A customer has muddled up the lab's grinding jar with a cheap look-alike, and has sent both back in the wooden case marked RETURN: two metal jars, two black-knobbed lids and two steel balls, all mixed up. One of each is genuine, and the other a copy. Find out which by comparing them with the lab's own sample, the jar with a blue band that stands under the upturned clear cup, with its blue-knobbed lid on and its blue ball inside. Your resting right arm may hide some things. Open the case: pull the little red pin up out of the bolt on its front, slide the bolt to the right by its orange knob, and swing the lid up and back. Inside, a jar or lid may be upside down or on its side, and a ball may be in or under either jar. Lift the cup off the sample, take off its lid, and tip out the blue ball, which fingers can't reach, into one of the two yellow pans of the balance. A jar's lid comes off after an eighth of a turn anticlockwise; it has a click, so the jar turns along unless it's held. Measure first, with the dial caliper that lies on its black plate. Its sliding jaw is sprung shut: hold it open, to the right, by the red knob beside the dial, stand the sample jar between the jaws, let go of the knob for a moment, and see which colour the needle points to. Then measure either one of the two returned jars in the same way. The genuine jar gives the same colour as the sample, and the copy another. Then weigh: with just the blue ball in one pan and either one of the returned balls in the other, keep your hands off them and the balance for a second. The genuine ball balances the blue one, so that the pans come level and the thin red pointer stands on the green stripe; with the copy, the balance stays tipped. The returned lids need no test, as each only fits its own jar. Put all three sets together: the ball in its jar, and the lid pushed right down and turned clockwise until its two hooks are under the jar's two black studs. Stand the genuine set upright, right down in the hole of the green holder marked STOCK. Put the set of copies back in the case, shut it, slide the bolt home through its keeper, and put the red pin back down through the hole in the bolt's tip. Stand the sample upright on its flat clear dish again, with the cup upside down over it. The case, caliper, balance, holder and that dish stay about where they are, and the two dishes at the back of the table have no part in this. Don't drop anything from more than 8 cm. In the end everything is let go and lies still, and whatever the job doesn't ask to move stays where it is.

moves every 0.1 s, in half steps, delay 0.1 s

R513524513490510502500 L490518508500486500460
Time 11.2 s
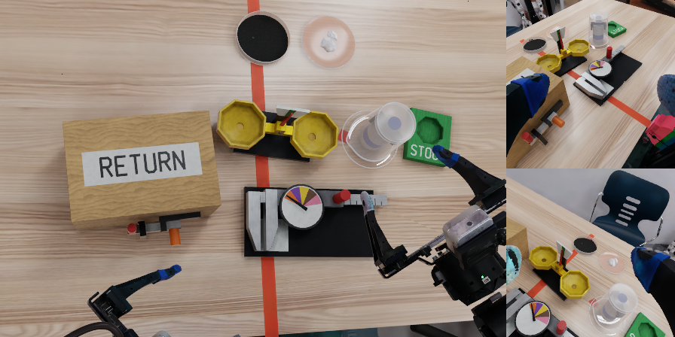C574 R573655280450518585582477553091e605645183 L522662244572524565567501425091e487622164

R531552523478520501500 L479536517500474502460
R529548521482518501500 L479534515500476500460e500506502
R531546523482518501500 L479534517500476502472e492504506
R537558528476522503500 L477540517498472502484
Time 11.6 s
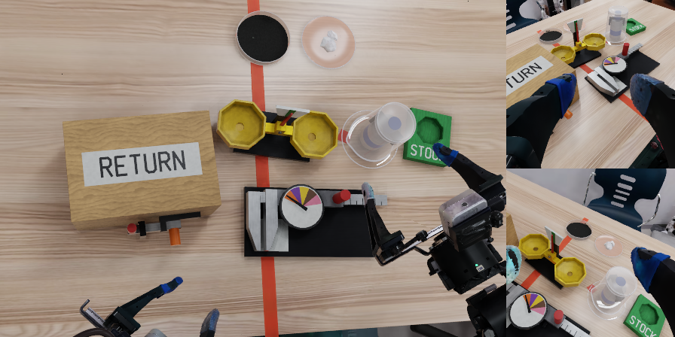C574 R576661283458526587586482547091e603647184 L519666246563524574576501435046e489624163

R529548523482518503500 L481536513498476500494
R529546523482518501500 L479534515500474500500
R537556526478522501500e499514530 L475540519502470502500e524526505
R531546521482518503500e505510526 L481534515500476500500e518522505
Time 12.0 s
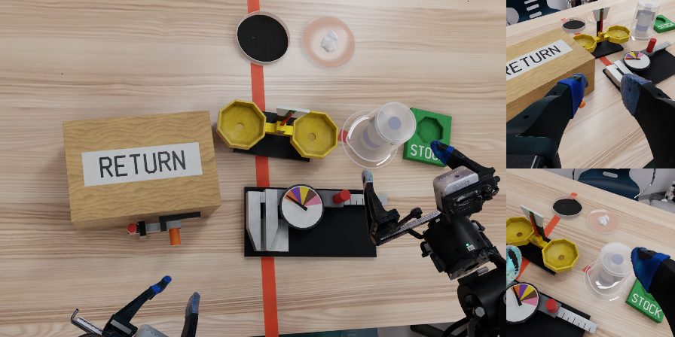C574 R582672289470539587593491536091e600650189 L515674249547524585587500452031e493627163

R529548521482516501500 L481534515500476500500
R535556526478520501500 L475540519500468500500
R531548523480518501500 L481534515500476500500
R529548523482518503500 L481534515500476502500
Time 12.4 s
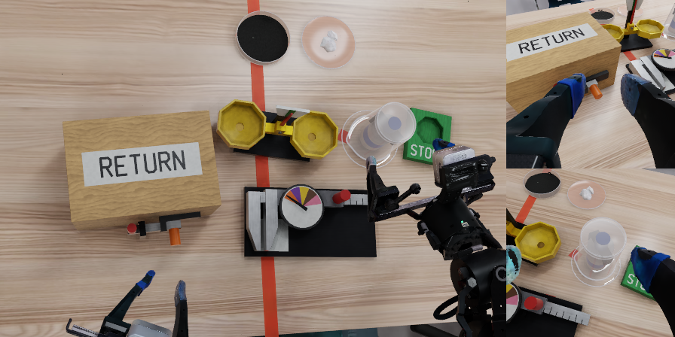C574 R587682294480551583596496526091e599653196 L511681252531525592595499469031e498632164

R535554526478522503500 L475538519500472502500
R531548519480520501500e506506536 L481534515500476500500
R518522511492510502500e515500519 L481534515500476500500
R508508502 L481534515500474500500
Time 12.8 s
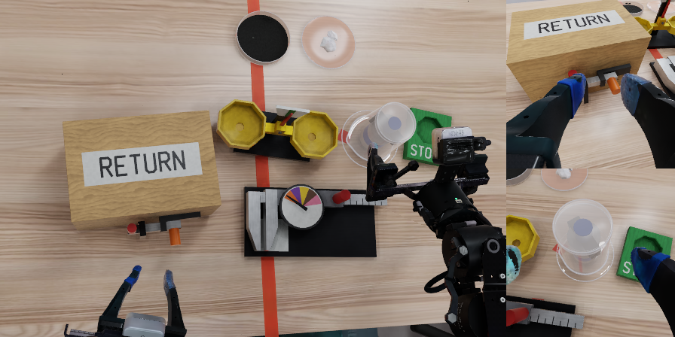C574 R592690298489560579599500514091e598654203 L507687254516526595599499484031e503636166

R508504498 L483532515500476500500
R508502498 L489518512502486502500e495514514
R508502498 L492516510500490502500e489510514
R510502498 L492518508500490502500
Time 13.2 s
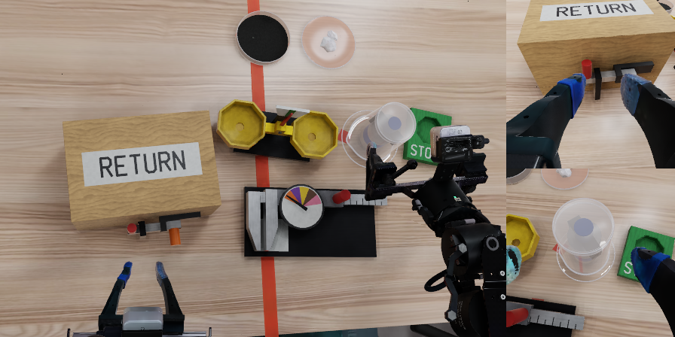C574 R592691298488561578599501514091e599654203 L504692256500526597600499500031e508640169

R508502498 L490516510500488502500
R504502498e514498501 L492514510500490500500
Re516498501 L492514510502490500500e491510514
L490514508500488502500e489510514
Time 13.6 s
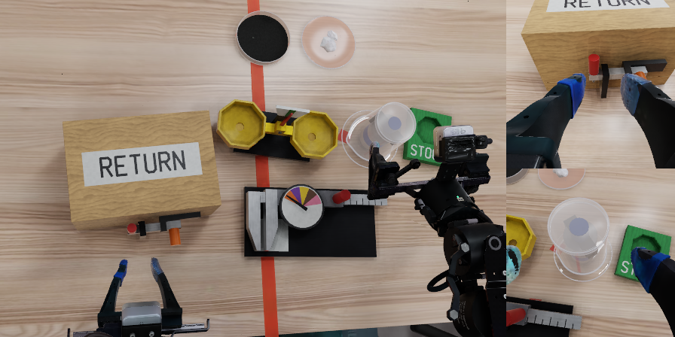C574 R593691298489561578599500513091e600654203 L502695257493526596600499507031e508642171

L494514508500492502500
L494508508
L496504506
hold
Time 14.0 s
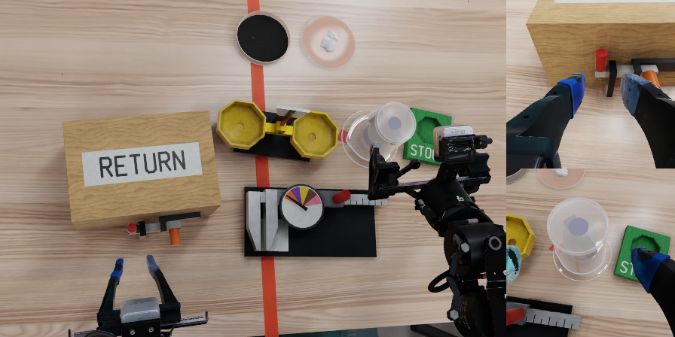C574 R593691298489561578599500514091e601654203 L501697258489526596599500512031e507644172

hold
hold
hold
hold
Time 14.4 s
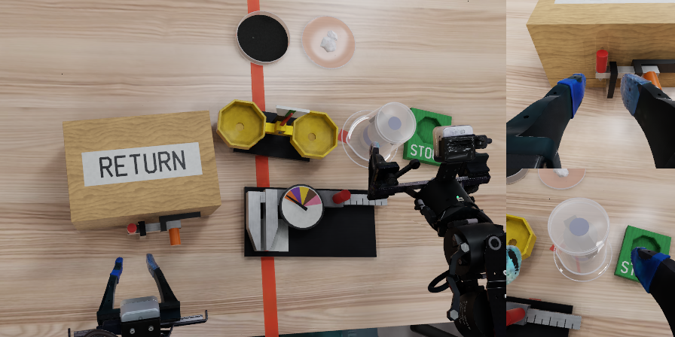C574 R593691298489561578599500514091e601654204 L501698258488526596599500512031e507644173

hold
R497514514 L499504514
R497528530 L501508528
R494530540 L498510540
R492526544 L498512544
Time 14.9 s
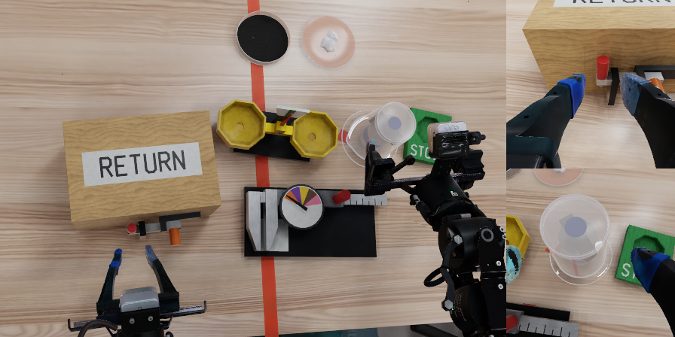C574 R593695301490562578599500513091e601654207 L500698262488525596599500513031e507646175

R489518531 L497510532e483514525
R491510522 L499506518e479506515
R493504512500500500467 L498504506498502502470
R494500506500498500467 L500502502498502500470
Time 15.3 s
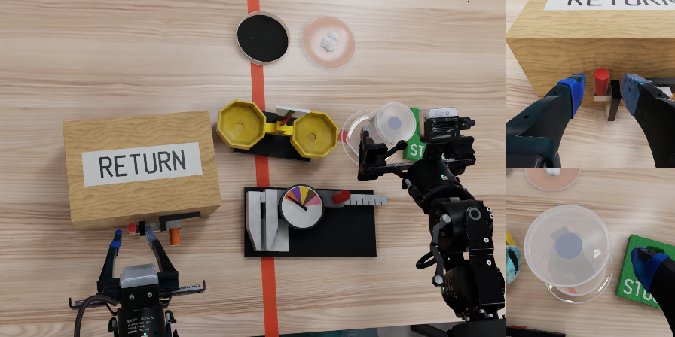C574 R593699306490562578599500513091e600654212 L500700267488525596599499513031e505648180

R492498504502498502481 L500500500500500500483
R494498502502500502494 L500500500500500500490
R496498502500500500494 L500500500500500500490
R494498502500500500494 L498500500498500500490
